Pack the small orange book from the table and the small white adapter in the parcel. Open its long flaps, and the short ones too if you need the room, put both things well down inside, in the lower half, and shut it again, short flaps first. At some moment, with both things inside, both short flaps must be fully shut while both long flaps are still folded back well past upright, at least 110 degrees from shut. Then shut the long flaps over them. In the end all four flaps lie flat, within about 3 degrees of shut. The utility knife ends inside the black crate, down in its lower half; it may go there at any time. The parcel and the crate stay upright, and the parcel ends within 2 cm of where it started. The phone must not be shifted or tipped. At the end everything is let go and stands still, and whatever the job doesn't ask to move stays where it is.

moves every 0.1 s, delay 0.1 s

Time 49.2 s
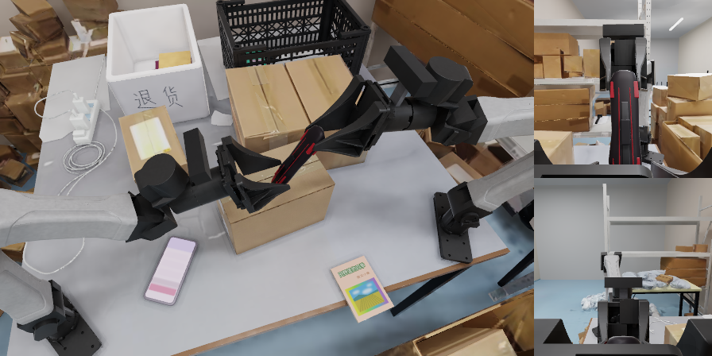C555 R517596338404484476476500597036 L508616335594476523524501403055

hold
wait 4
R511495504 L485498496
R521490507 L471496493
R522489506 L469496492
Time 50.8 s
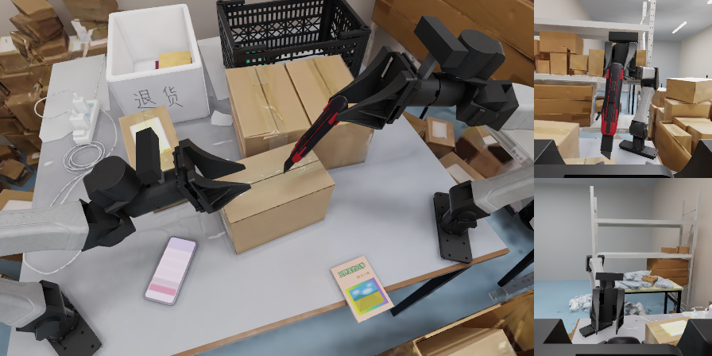C555 R527589350402484486486499599036 L490614332594477525524494403043

R496496539500512498490 L477522493484500501484
R495495548500515498490 L473525493482499501495
R496496538500512498490 L479520495485499501507
R498495538501512498490 L480521496485499501481
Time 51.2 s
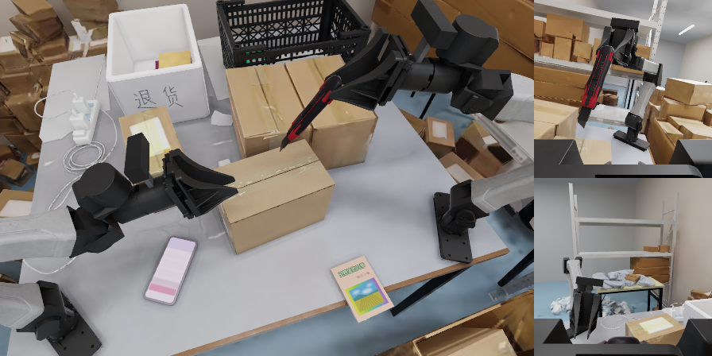C555 R526587361401486497497500600036 L485618331594481528524480405027

R499495541501513498490 L479523496484498501484
R499494548501515498490 L475527496482498502494
R500496539500512498490 L480522496485498502508
R501498539500512498490 L483520497485499501487
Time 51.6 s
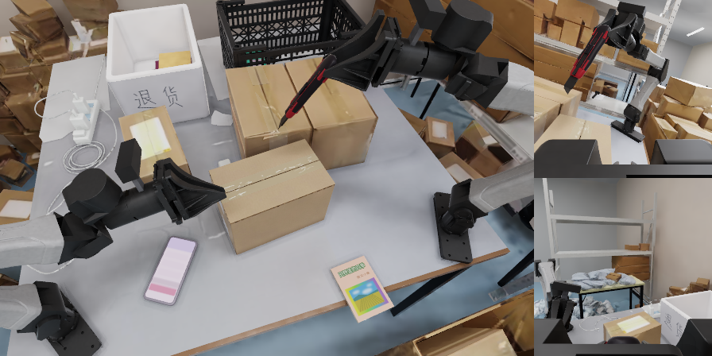C555 R525585373401487510510499599036 L479623330594487532526467409011

R502498542500513498490 L484520497484499500491
R502496549500515497490 L482524498482499501500
R502498539500512497490 L485522497484500501500
R503498539500512498490 L487519497484500501500
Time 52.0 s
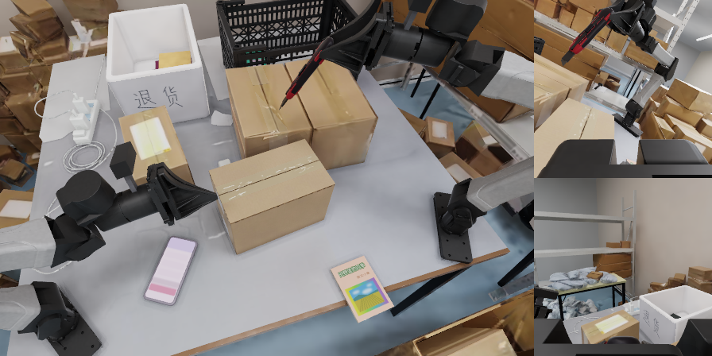C555 R525583385403489522522500597036 L475626330593491535528455415000

R504498542500512498490 L487519496483501501500
R505497549499514498490 L486520497482501500500
R505499540499512498490 L488518496485501500500
R506500539499512497490 L490519496484502500500
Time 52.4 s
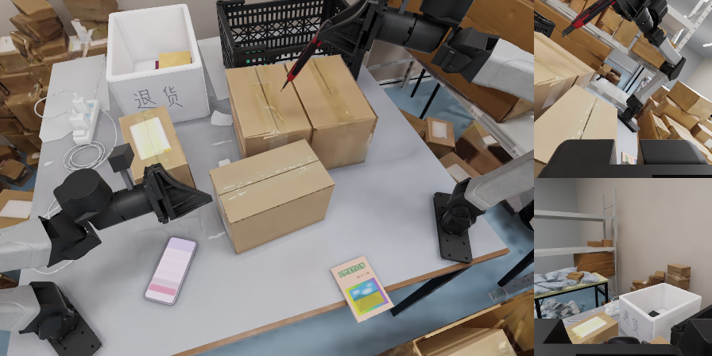C555 R525582398406491534534500594036 L472629331593496537528443423000

R507499542499512497490 L490519496483503501500
R508498549500514498490 L489520497482502501500
R507500540500511498490 L491518496485502501500
R508502539499511497490 L493517496484502500500
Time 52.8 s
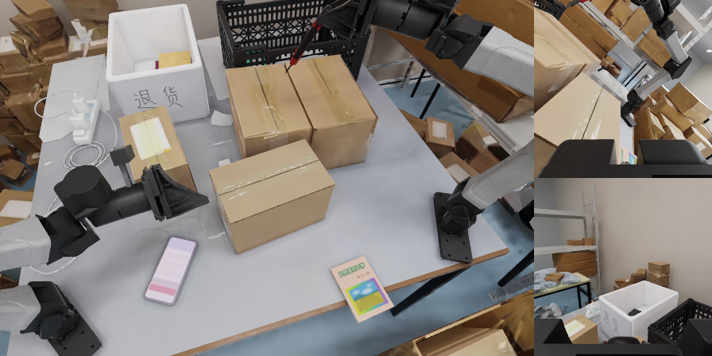C555 R527581411412493546546501589036 L470632332593501536527432432000

R509501542499511497490 L492520497483502501500
R510500549500513498490 L492523499480502501500
R509502539500511498490 L493522499483502501500
R510504539499511497490 L494523499483502502500
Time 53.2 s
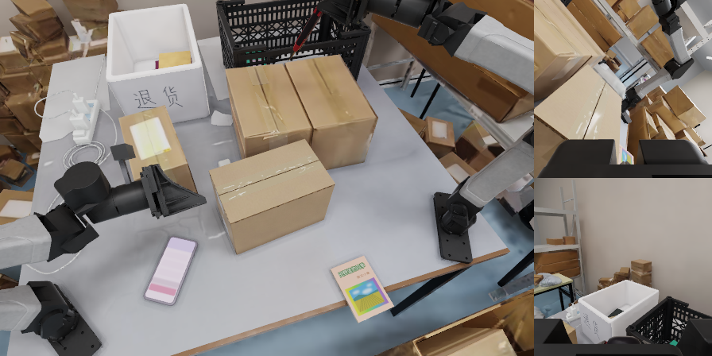C555 R529580422416494554554501584036 L469633333593504535526424440000

R511502541499511497490 L494524499482502502500
R513500549500513498490 L494525500480502502500
R512502539500511498490 L495521499483502502500
R512505539500510497490 L495523500483502502500
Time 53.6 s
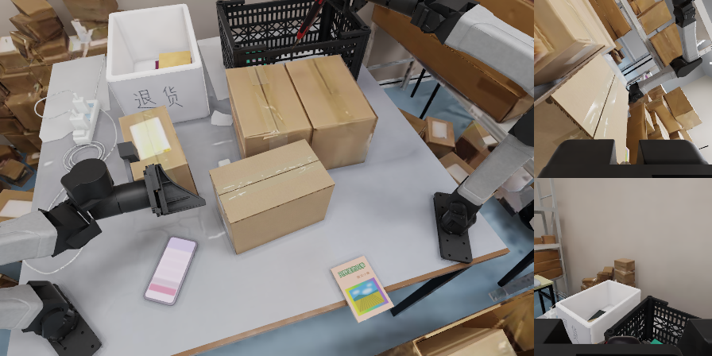C555 R531579436423496564564500577036 L468638335594511533527415454000

R513504541500510497490 L496524501483502502500
R515502548501512497490 L496527503481501502500
R514504539500510497490 L496520501485501501500
R514505539501510497490 L497512499490501501500
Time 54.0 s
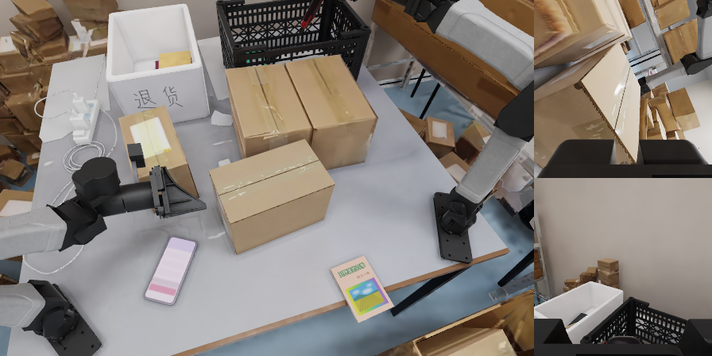C555 R534579446429496570570499571036 L467644336594518531528410466000

R515504541501510497490 L497506498494501500500
R517504547502512497490 L498505498496501500500
R515506538501510497490 L498506499497500501500
R516508539501510497490 L498506500
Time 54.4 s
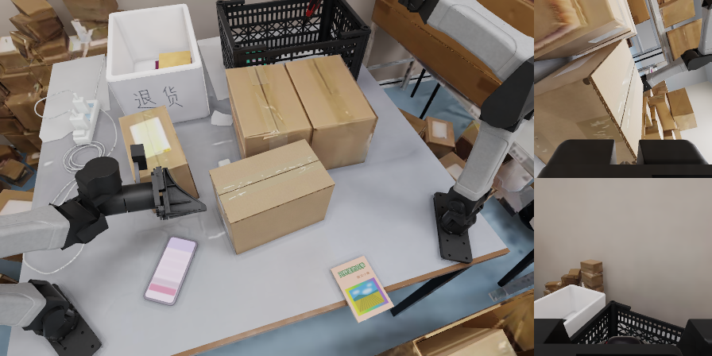C555 R537578457436496576577497564036 L467645336594519529528409470000

R516506541502510497490 L498505500
R519505547503511497490 L498505500
R517507538502509496490 L498504499
R517509539502509496490 L499503499
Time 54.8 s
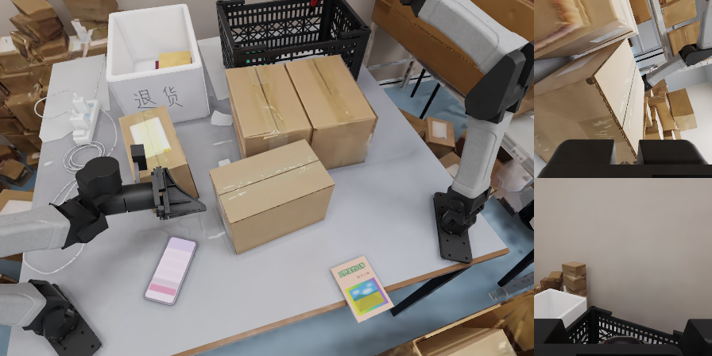C555 R540578469443494582582494557036 L467646336594519529528409471000

R517508541503510496490 L499503499
R519506546504511496490 L499502499
R518509538503509496490 L499502499
R510523532499506496490 L499502499
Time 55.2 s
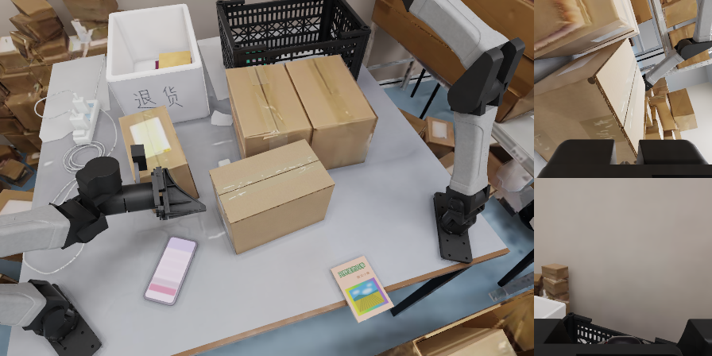C555 R544578481450491586586490550036 L467646336594520529528408471000

R500534528497504496490 L499502499
R494541528495502496490 L499502499
R495536524496502496490 L499502499
R495537523496501496490
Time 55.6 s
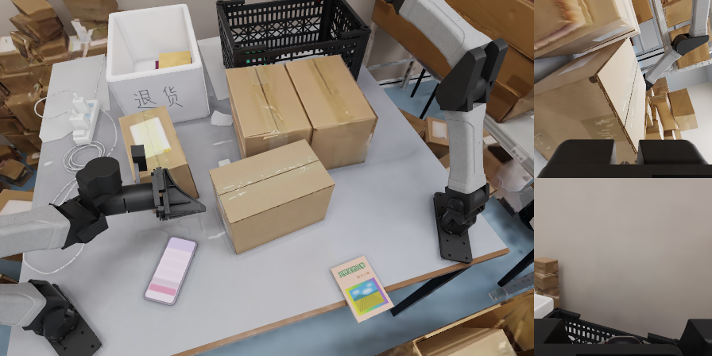C555 R543586488452495588587489547036 L466646336594520529528408472000

R496537521496501496490
R495539522496501496490
R497533519496501497490
R497537519496501497490
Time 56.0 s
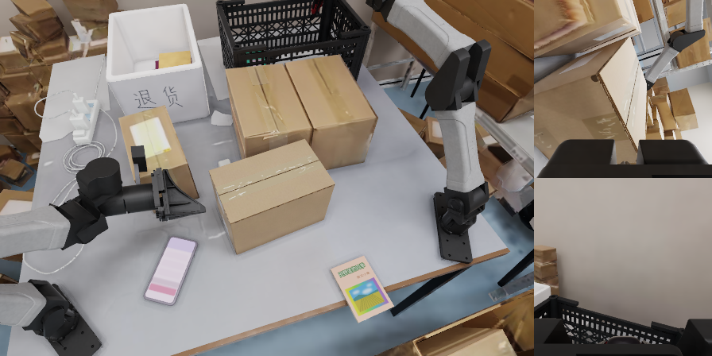C555 R540598494452501588587488548036 L466647336594520529529408472000

R497540519496501497490
R497542519495501497490
R498538517496501497490
R499536515496501497490
